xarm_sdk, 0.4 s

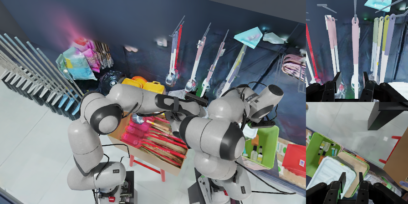R 278 -522 935, -4 0 -100, 0 100 -1, 30. L 463 -260 1036, 84 -51 -20, -52 -86 0, 48. Camera -154 39 1988, 51 0 -86, -5 -100 -2
right.set_servo_cartesian([277.9, -522.5, 935.2, -179.7, -2.4, 179.8])
right.set_gripper_position(288)
left.set_servo_cartesian([463.1, -260.5, 1036.3, -179.3, -78.6, -31.9])
left.set_gripper_position(463)

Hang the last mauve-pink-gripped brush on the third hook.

right.set_servo_cartesian([277.9, -522.3, 935.0, -179.7, -2.4, 179.8])
left.set_servo_cartesian([448.2, -232.9, 1039.0, -179.3, -79.7, -29.4])
left.set_gripper_position(470)
